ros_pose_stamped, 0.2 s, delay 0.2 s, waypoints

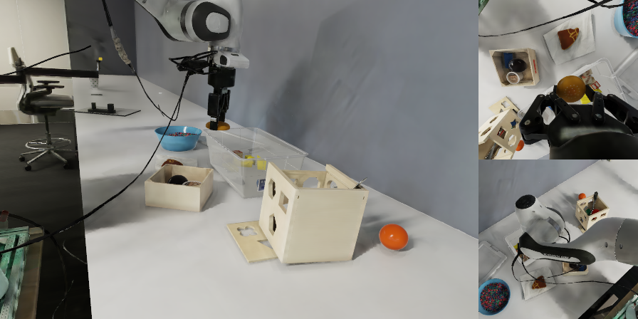R 575 225 151, -4 2 -100, 62 79 -1, 70. Camera 208 -636 356, 44 85 -31, 90 -44 5
pose: {position: {x: 0.5746, y: 0.2255, z: 0.1510}, orientation: {x: -0.328, y: -0.945, z: -0.004, w: 0.021}}
gripper: {position: 0.0703}

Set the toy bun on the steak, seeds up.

pose: {position: {x: 0.5288, y: 0.2653, z: 0.1512}, orientation: {x: -0.338, y: -0.941, z: -0.001, w: 0.001}}
gripper: {position: 0.0307}
